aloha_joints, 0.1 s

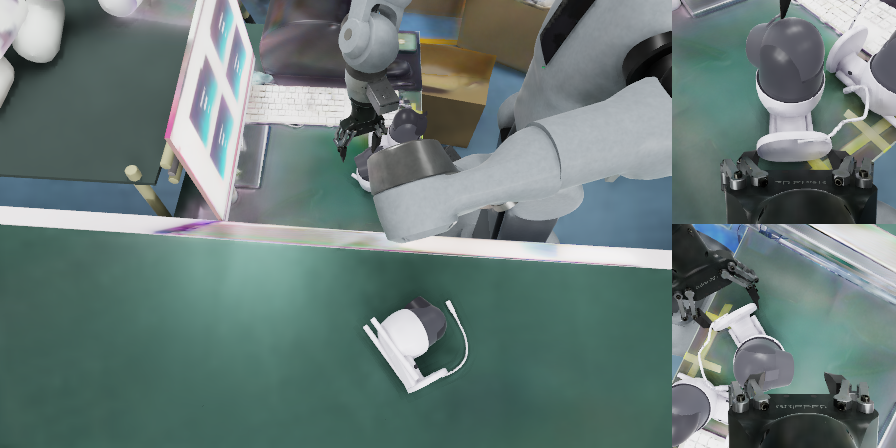R joints -133 -84 74 101 60 -31 -31, 390 8 142, 3 7 -100, 89 45 6, 72. L joints 166 69 -56 -126 -100 -31 -57, 278 32 22, 49 -35 -80, -57 -82 1, 80. Camera 399 600 947, 3 -46 -89, -100 -7 0
[2.890, 1.204, -0.982, -2.191, -1.741, -0.535, -0.998, 0.79, -2.327, -1.471, 1.298, 1.762, 1.052, -0.536, -0.541, 0.70]

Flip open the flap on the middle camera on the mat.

[2.890, 1.204, -0.982, -2.191, -1.741, -0.535, -0.998, 0.64, -2.329, -1.475, 1.303, 1.732, 1.043, -0.522, -0.539, 0.69]
